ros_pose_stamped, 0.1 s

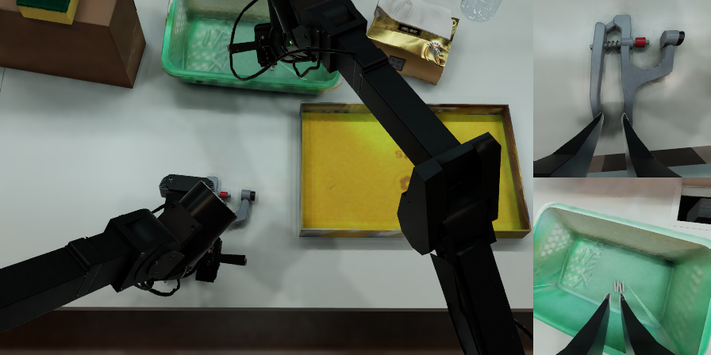R 552 -20 64, 48 23 -85, 23 -96 -14, 14. L 236 97 16, 27 -5 -96, -13 -99 1, 25. Camera 3 3 850, 39 -2 -92, 0 -100 2
right_pose: {position: {x: 0.5521, y: -0.0205, z: 0.0644}, orientation: {x: -0.957, y: -0.096, z: -0.258, w: 0.097}}
right_gripper: {position: 0.0135}
left_pose: {position: {x: 0.2355, y: 0.0969, z: 0.0159}, orientation: {x: 0.988, y: -0.065, z: 0.138, w: 0.015}}
left_gripper: {position: 0.0253}

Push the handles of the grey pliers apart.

right_pose: {position: {x: 0.5218, y: -0.0528, z: 0.0959}, orientation: {x: -0.973, y: -0.068, z: -0.210, w: 0.073}}
right_gripper: {position: 0.0132}
left_pose: {position: {x: 0.2346, y: 0.1071, z: 0.0151}, orientation: {x: 0.987, y: -0.092, z: 0.134, w: 0.019}}
left_gripper: {position: 0.0475}
